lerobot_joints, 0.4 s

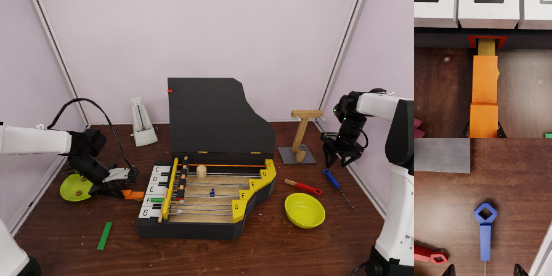R joints -9 120 99 -73 0 -13, 380 -467 71, -6 0 -100, 6 -100 0, 53. L joints -10 100 60 -46 30 82, 291 267 45, -3 -50 -86, -100 5 0, 22. Camera -163 -8 630, 78 -1 -62, -2 -100 -1
{"right_j1.pos": -9.4, "right_j2.pos": 119.7, "right_j3.pos": 98.6, "right_j4.pos": -72.5, "right_j5.pos": 0.3, "right_j6.pos": -13.0, "right_grip.pos": 56, "left_j1.pos": -9.9, "left_j2.pos": 99.8, "left_j3.pos": 60.4, "left_j4.pos": -46.1, "left_j5.pos": 30.0, "left_j6.pos": 82.1, "left_grip.pos": 23}

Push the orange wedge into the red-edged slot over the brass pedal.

{"right_j1.pos": -9.4, "right_j2.pos": 119.7, "right_j3.pos": 98.7, "right_j4.pos": -72.5, "right_j5.pos": 0.3, "right_j6.pos": -13.0, "right_grip.pos": 56, "left_j1.pos": -12.3, "left_j2.pos": 99.5, "left_j3.pos": 59.4, "left_j4.pos": -44.2, "left_j5.pos": 29.8, "left_j6.pos": 79.4, "left_grip.pos": 0}
